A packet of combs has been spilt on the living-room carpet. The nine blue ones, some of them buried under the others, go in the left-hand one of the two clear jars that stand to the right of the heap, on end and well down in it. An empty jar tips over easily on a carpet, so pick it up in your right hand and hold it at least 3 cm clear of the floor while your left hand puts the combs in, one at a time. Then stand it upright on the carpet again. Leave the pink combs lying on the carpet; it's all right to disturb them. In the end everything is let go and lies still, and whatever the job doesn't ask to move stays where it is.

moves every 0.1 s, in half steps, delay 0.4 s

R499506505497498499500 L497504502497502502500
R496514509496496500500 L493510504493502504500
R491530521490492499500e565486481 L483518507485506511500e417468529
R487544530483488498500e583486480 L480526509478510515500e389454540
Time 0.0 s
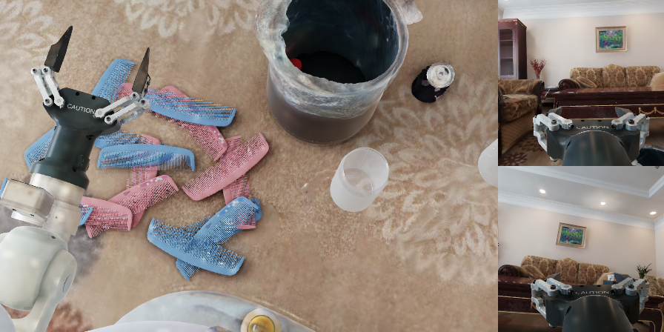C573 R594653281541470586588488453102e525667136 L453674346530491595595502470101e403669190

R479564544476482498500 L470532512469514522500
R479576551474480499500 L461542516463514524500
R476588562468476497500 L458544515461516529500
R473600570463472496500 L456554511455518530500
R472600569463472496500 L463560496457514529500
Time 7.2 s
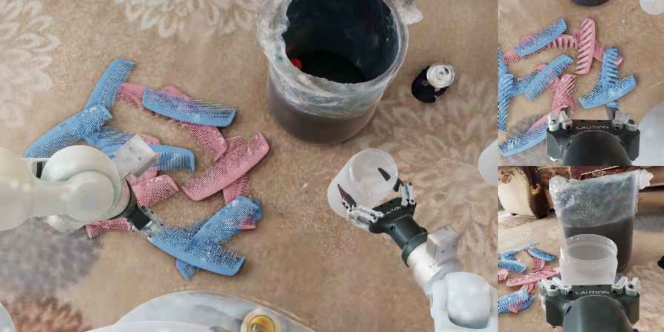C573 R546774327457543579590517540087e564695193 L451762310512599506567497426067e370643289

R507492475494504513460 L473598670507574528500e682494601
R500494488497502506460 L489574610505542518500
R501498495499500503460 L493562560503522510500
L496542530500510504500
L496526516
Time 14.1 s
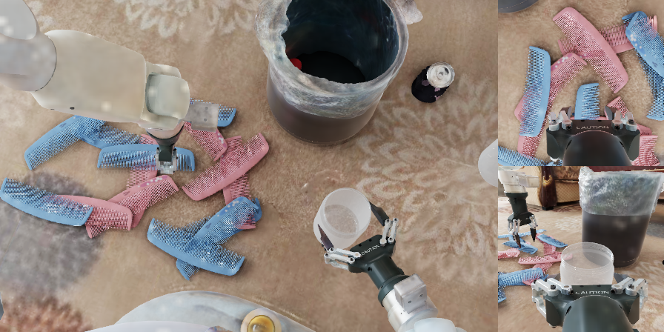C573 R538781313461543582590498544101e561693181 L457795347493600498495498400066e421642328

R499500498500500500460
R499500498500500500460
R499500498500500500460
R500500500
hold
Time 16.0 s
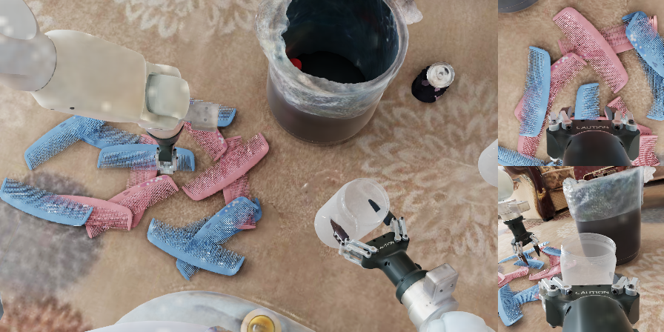C573 R542772313454542578589525539086e564692180 L457795347493600498495498400066e421642328

R511494503497502506490
R505498501
R504498502
R504498502
hold
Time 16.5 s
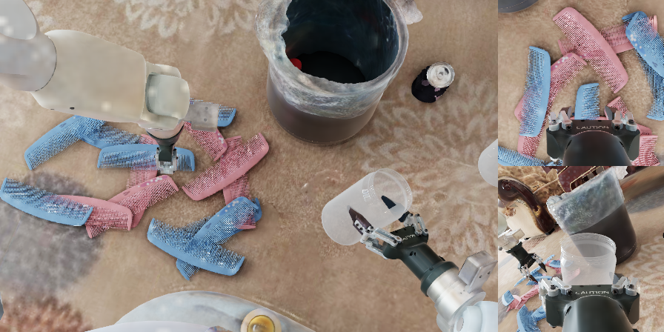C573 R547767314448539576582548531086e566692183 L457795347493600498495498400066e421642328

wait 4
L504506500
L509510500
L509508500
L508508502
L509508504500498500500e526498506
L508508502e527496507
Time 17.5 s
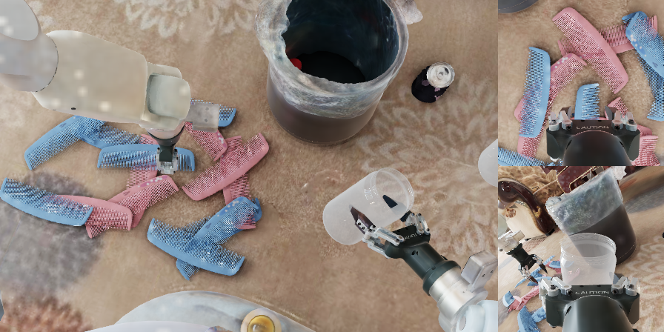C573 R548767314448539576582548531086e566692183 L458796347493600498495498400066e422643328

L502506508
L497508506
L498512504
L497514502
L497512502e518502503
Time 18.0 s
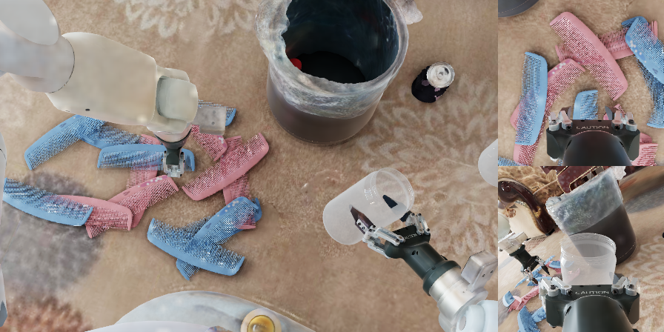C573 R548767314448539576582548531086e566692183 L460798346493600498495497400066e427644328

L498512501e521500504
L498508508
L498504508
L498506504
L498506501
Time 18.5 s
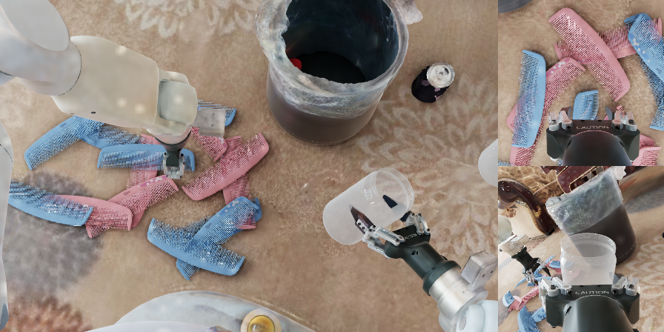C573 R548767314448539576582548531086e566692183 L460801346494600497496497400066e429645328

L498506501
L498506501e515498503
L498506501e518496503
L498504508
L498504508
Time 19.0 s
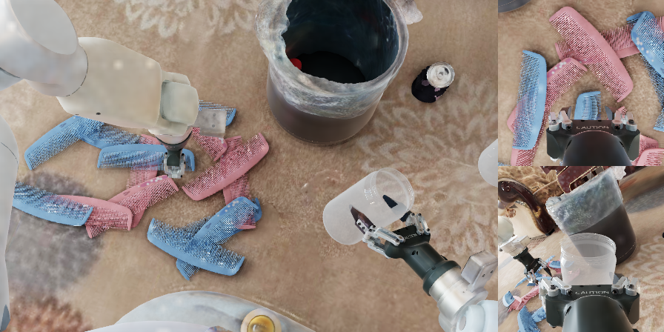C573 R548767314448539576582548531086e566692183 L460802347493600498495498400066e431646328

L498504504
L500500500
hold
hold
hold
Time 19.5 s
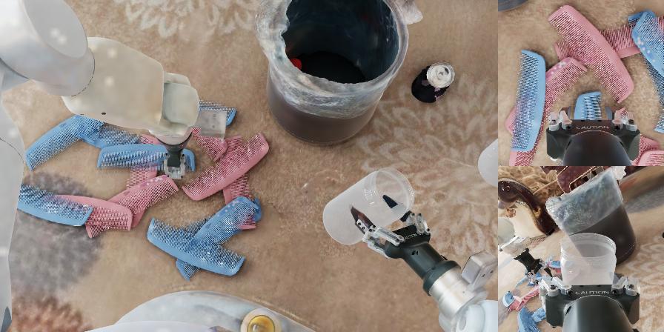C573 R548767314448539576582548531086e566692183 L460803347493600498496498400066e433646328

L500498500500500500460
L500496500500500500460
L498498497498500501460
L496500498498500501460
L497500499500500500460
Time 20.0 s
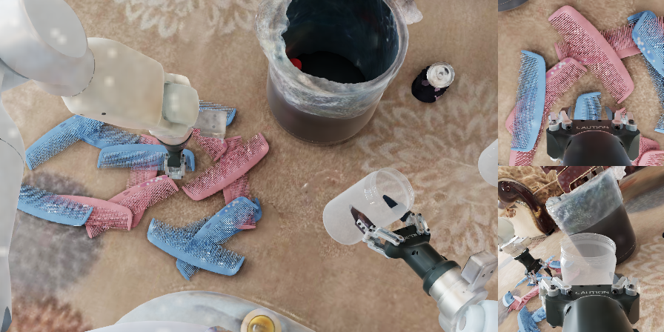C573 R548767314448539576582548531086e566692183 L460803347493600499495498400057e433646328

L497500499500500500460
hold
hold
hold
L498492501
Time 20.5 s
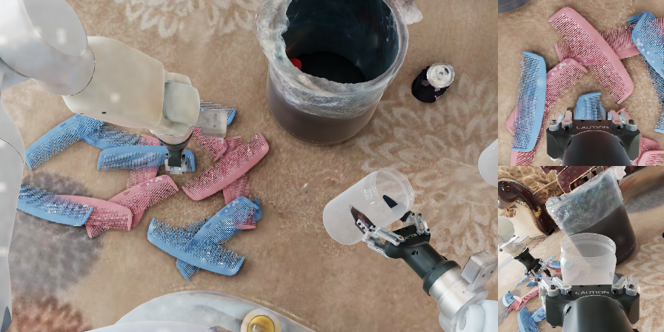C573 R548767314448539576582548531086e566692183 L460802347493600498495498400048e433645328

L498482501
L510448501501498493490
L521422500501498486490
L546402492502496478490
L574392481500496475490
L600388473500494475490
L611388476500492475490
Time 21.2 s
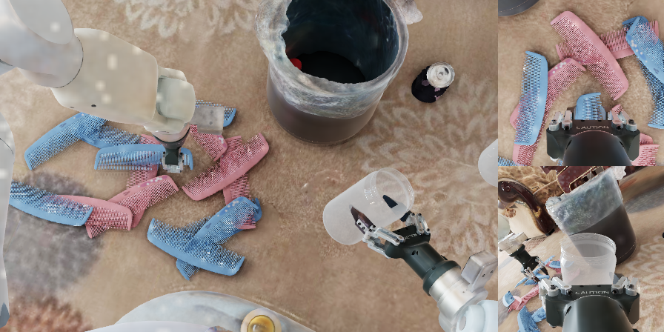C573 R548767314448539576582548531086e566692183 L460796346496600498496497400048e429640330

L617390470500492475490
L611392476502492476490
L613392472501492474490
L613394472501492474490
L613396472503492473490
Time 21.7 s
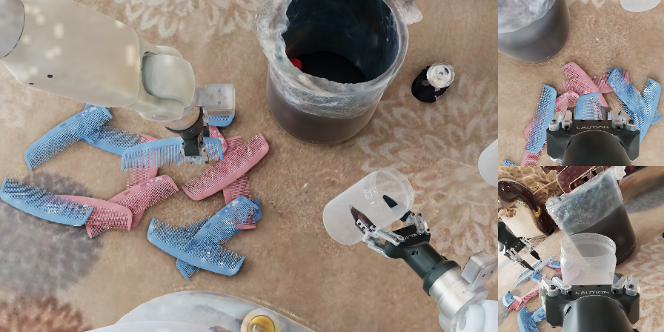C573 R548767314448539576582548531086e566692183 L479770342516599498502498400048e416623331

L615398471503492473490
L617402470503490473490e512484505
L620402473506490474490e521490509
L623406469506492474490
L625410468506492471490
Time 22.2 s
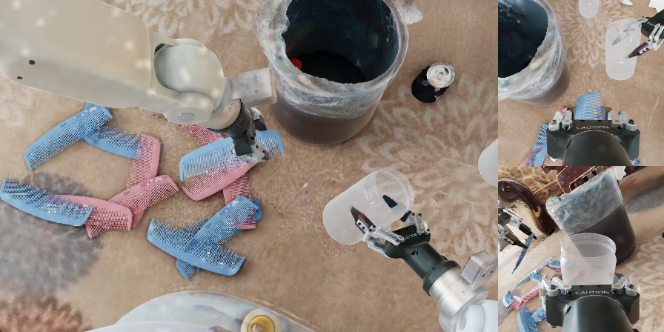C573 R548767314448539576582548531086e566692183 L508742334539592502512498401048e411617330

L624416466506492471490
L624418464507492473490
L628422466510490473490
L629424463512490472490e573560507
L619448471511492475490e572570501
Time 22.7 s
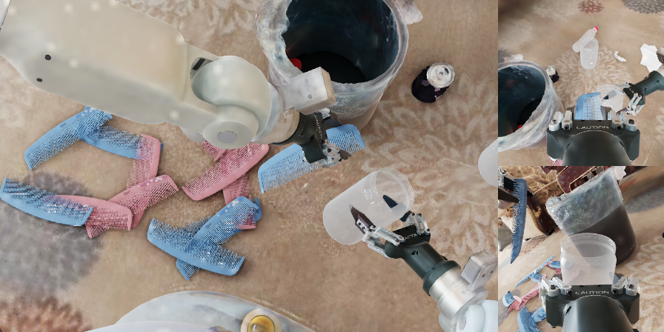C573 R548767314448539576582548531086e566692183 L538720327559580512521499402048e419618331

L611468481509494476490
L588506505508496482490
L568532519505498485490
L541540523503496494490
L525530516502498496490e516534491
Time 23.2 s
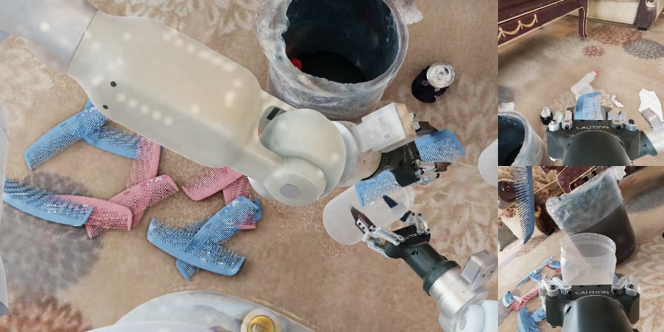C573 R548767314448539576582548531086e566692183 L566706320573564523528502404048e434628333

L515508510e503520494
L504502507
L505494504
L505494504
L505494504
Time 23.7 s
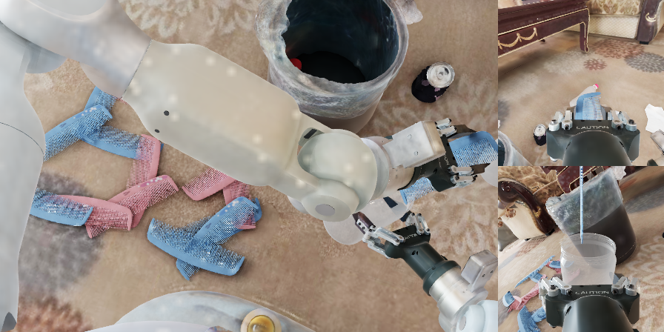C573 R548767314448539576582548531086e566692183 L579713322578557526530504405048e444637331

L504494502
L503496501
hold
hold
hold
hold
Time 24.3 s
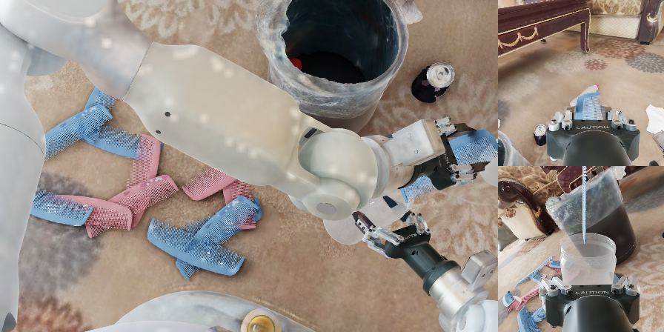C573 R548767314448539576582548531086e566692183 L579713323578556527530504405048e444638331

L500508500
L497518499499498503490
L484544493
L472562488499498503490
L460588486
L456598488e475560477
L455608486e473566474
L455610486
L464594489
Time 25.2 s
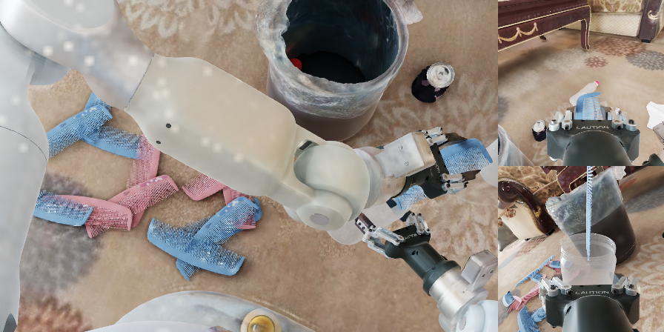C573 R548767314448539576582548531086e566692183 L577720321578556527531504405048e444643329

L468584493
L481556495
L486540496e493526483
L494522497500500500519e491518489
L494514497498500501519
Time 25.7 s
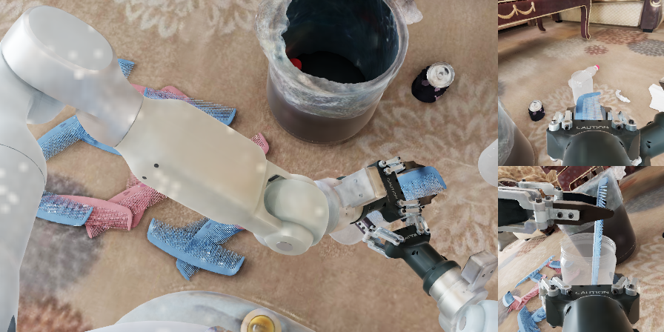C573 R548767314448539576582548531086e566692183 L567746318578556528531504405048e439656324

L496506498500500500516
L497504499501500502506
L496504500
L496504498
L497502499
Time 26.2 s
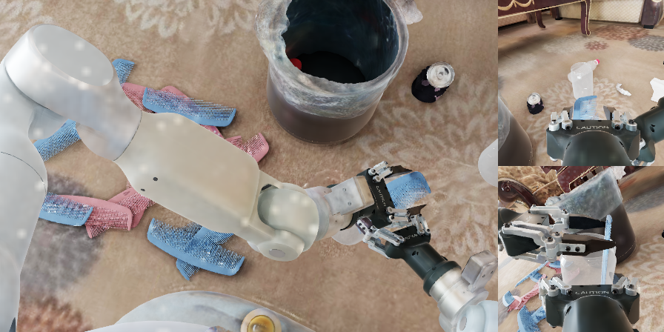C573 R548767314448539576582548531086e567692183 L566751318578557528531503405062e439659322

L497502499
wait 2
L495496499
L491492496
L469474490
L452458484498502501500
L421460483495506507500
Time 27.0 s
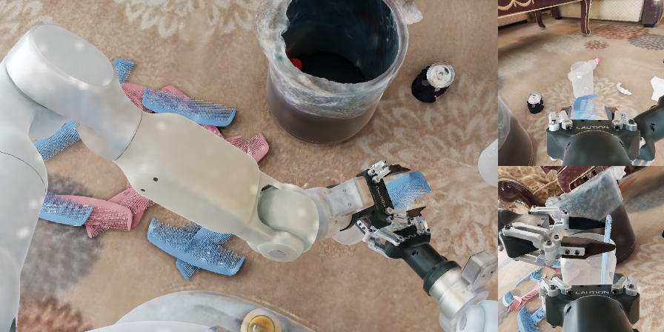C573 R548767314448539576582548531086e566692183 L565751317577557528531504405065e438659322

L401468483491510512500
L378490491488514519500e385442501
L368506495487518521500e383442488
L364516504491516524500
L365518506492516526500
